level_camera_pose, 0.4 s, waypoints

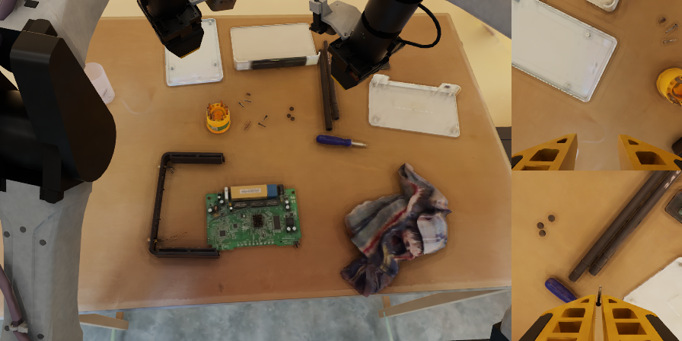R 163 465 402, -10 99 11, 77 1 63, 3. L -112 425 445, 2 98 20, 54 16 -83, 28. Camera 562, 2 90 44, 100 -2 0
R541616351490599511577501563003 L472606361502598520554516417028

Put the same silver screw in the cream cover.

R574616347498600509583496555000 L500614350502599511559508420029
